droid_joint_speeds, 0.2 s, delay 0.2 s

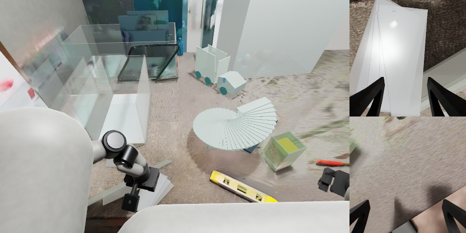R joints 37 16 57 -141 58 89 20, 270 -439 98, 35 -23 -91, -54 -84 0, 89. L joints -17 61 -48 -118 -80 -54 -51, 324 172 27, -1 -2 -100, 24 97 -3, 53. Torso joints 703. Base. Camera 65 58 650, 70 1 -71, -1 -100 -2

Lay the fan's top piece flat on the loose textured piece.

[0.00, 0.00, 0.00, 0.00, 0.00, 0.00, 0.00, 0.01, 0.01, -0.01, 0.00, 0.02, -0.01, 0.01, 0.01, 0.39, 0.000, 0.000, 0.000, 0.00]
